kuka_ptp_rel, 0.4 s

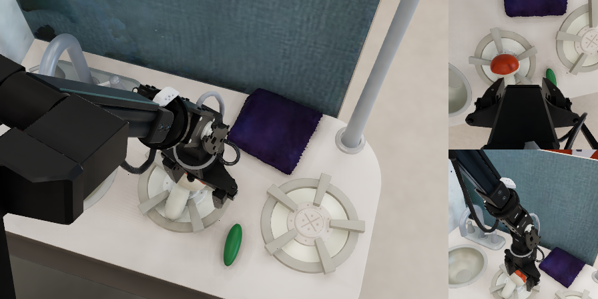R joints -17 19 38 0 29 3, 259 -78 88, 3 -1 -100, -33 -94 0, 56. Camera 12 -168 721, 42 10 -90, 24 -97 0

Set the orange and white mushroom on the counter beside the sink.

PTP_REL {A1 1.07, A2 -0.07, A3 -0.13, A4 0.20, A5 0.11, A6 1.67}
GRIP(56.0)
